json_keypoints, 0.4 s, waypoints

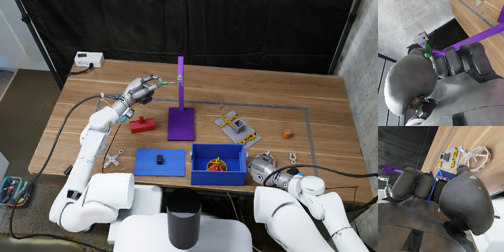R 343 -250 153, 76 -11 -65, -15 -99 0, 36, tips 9 -137 240, 13 -185 243, 17 -136 140, 37 -141 133, 51 -143 120. L 569 172 325, 14 -98 16, 94 8 -33, 13, tips -33 151 235, -32 172 235, -8 145 143, 13 145 141, 30 153 122. Camera -339 -14 1292, 59 5 -81, 9 -100 1
{"right": {"points": [252.6, -236.4, 230.2, 347.5, -222.5, 152.9, 339.0, -277.8, 152.7], "thumb": [8.9, -136.6, 239.5], "index": [13.4, -185.3, 242.8], "middle": [16.8, -136.0, 139.7], "ring": [36.6, -140.5, 132.6], "little": [51.0, -143.0, 119.8]}, "left": {"points": [551.5, 288.9, 305.6, 584.4, 173.1, 319.6, 553.2, 170.3, 330.4], "thumb": [-32.9, 151.4, 234.6], "index": [-31.8, 171.6, 235.5], "middle": [-7.9, 144.7, 142.7], "ring": [12.6, 144.7, 140.7], "little": [29.7, 152.7, 122.1]}}

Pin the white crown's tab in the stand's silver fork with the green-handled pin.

{"right": {"points": [274.0, -267.5, 155.7, 383.2, -252.8, 100.2, 375.6, -310.3, 100.3], "index": [13.5, -185.2, 242.8]}, "left": {"points": [551.2, 288.9, 305.6, 578.2, 172.6, 321.7, 559.4, 170.9, 328.3], "thumb": [-32.9, 151.2, 234.7], "index": [-31.8, 171.7, 235.5], "ring": [12.6, 144.7, 140.8]}}
